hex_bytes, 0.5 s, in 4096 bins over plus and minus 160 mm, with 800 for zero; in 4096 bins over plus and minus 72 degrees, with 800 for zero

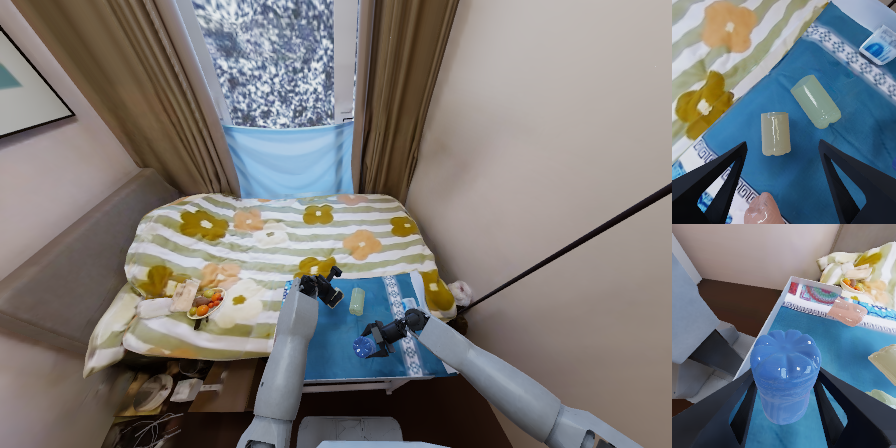R 101 791 193, -81 54 -25, -33 -5 94, 60. L -15 776 398, 44 83 34, 68 -6 -73, 85. Base. Head 0 43. Camera 904, 0 68 73, 100 0 0

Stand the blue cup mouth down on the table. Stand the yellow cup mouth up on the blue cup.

829969AC97AAABF86467C7A36CC8918D861F7BA0B9800800800800800
